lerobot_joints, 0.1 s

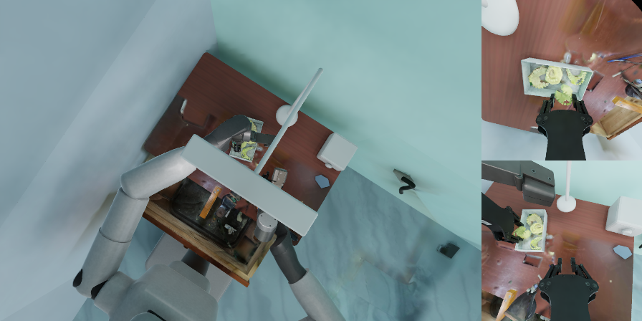R joints 75 36 -87 -104 118 29 -59, 519 -53 101, 61 19 -77, 31 -95 0, 23. L joints -96 7 124 -41 -50 49 -66, 564 122 64, 0 0 -100, -91 -40 0, 45. Camera 450 41 1199, 5 3 -100, 54 -84 0
{"right_j1.pos": 75.5, "right_j2.pos": 36.1, "right_j3.pos": -87.0, "right_j4.pos": -103.8, "right_j5.pos": 117.6, "right_j6.pos": 28.5, "right_j7.pos": -59.3, "right_grip.pos": 32, "left_j1.pos": -96.2, "left_j2.pos": 7.3, "left_j3.pos": 123.7, "left_j4.pos": -40.7, "left_j5.pos": -50.0, "left_j6.pos": 49.0, "left_j7.pos": -65.6, "left_grip.pos": 63}

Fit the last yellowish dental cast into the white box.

{"right_j1.pos": 75.5, "right_j2.pos": 36.1, "right_j3.pos": -87.0, "right_j4.pos": -103.8, "right_j5.pos": 117.6, "right_j6.pos": 28.5, "right_j7.pos": -59.3, "right_grip.pos": 30, "left_j1.pos": -94.0, "left_j2.pos": 7.4, "left_j3.pos": 122.8, "left_j4.pos": -40.1, "left_j5.pos": -50.6, "left_j6.pos": 48.9, "left_j7.pos": -63.2, "left_grip.pos": 44}
